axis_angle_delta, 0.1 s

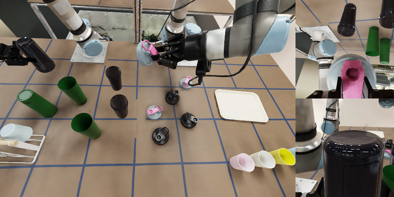R 318 -484 258, -21 94 -26, 98 22 -1, 73. L 455 72 402, -36 -78 -51, 93 -32 -18, 33. Camera 819 15 709, -50 7 -86, 2 100 6

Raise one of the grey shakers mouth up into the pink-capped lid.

right position: -0.1 0.1 7.2; rotation: -0.82 -0.57 0.06 0.2; gripper: 3.3
left position: 0.0 0.0 0.0; gripper: 0.0
